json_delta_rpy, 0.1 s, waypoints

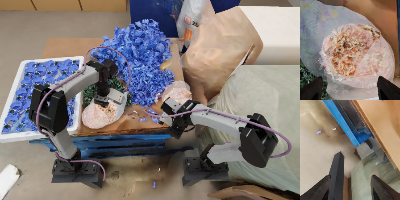R 151 -163 534, 10 4 -99, 84 -53 6, 45. L 300 182 586, 5 5 -100, -97 23 -4, 63. Camera -192 -11 1335, 55 -3 -83, -2 -100 3

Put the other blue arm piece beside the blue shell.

{"right": {"position": {"x": -31.3, "y": 25.8, "z": -55.7}, "rotation": {"roll": -3.2, "pitch": 3.1, "yaw": 12.9}, "grip": 0.49}, "left": {"position": {"x": 10.8, "y": 59.2, "z": 23.1}, "rotation": {"roll": -4.6, "pitch": -3.8, "yaw": 6.7}, "grip": 0.87}}
